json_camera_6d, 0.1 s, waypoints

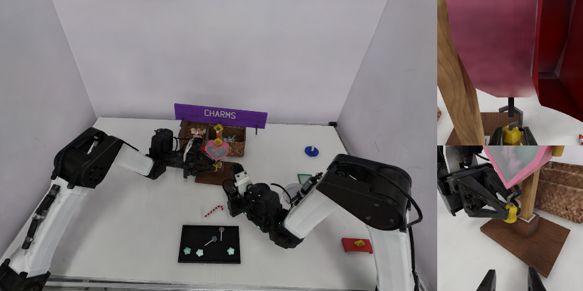R 35 131 782, -50 -35 79, 86 -33 40, 27. L -21 68 840, 99 17 -3, -13 67 -73, 17. Camera 691, 2 -74 -67
{"right": {"position": [0.035, 0.131, 0.782], "rotation": [-0.118, -0.876, -0.468, 0.857, -0.328, 0.397], "gripper": 0.027}, "left": {"position": [-0.021, 0.068, 0.840], "rotation": [0.104, -0.721, -0.685, -0.133, 0.673, -0.728], "gripper": 0.017}}

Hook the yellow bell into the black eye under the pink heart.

{"right": {"position": [0.035, 0.131, 0.782], "rotation": [-0.125, -0.875, -0.468, 0.854, -0.335, 0.399], "gripper": 0.027}, "left": {"position": [-0.021, 0.074, 0.843], "rotation": [0.085, -0.705, -0.704, -0.152, 0.689, -0.709], "gripper": 0.010}}
